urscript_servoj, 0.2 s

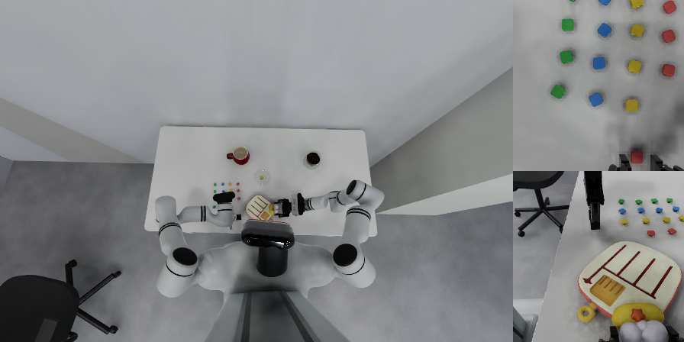R joints 56 89 -32 67 58 39 -172, 235 -87 26, 3 70 -71, 100 -4 0, 53. L joints -41 -98 158 102 139 75 86, 188 141 26, 1 1 -100, 9 -100 -1, 28. Camera 46 22 1264, 30 -1 -95, -3 -100 0
servoj([0.9834, 1.5500, -0.5633, 1.1635, 1.0100, 0.6863, -3.0068]) # right
rq_move(38) # right
servoj([-0.7163, -1.7180, 2.7585, 1.7817, 2.4310, 1.3007, 1.4990]) # left
rq_move(141) # left

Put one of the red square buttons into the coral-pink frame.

servoj([0.9837, 1.5502, -0.5628, 1.1639, 1.0105, 0.6854, -3.0068]) # right
rq_move(64) # right
servoj([-0.7119, -1.7224, 2.7603, 1.7631, 2.4325, 1.2873, 1.5063]) # left
rq_move(146) # left
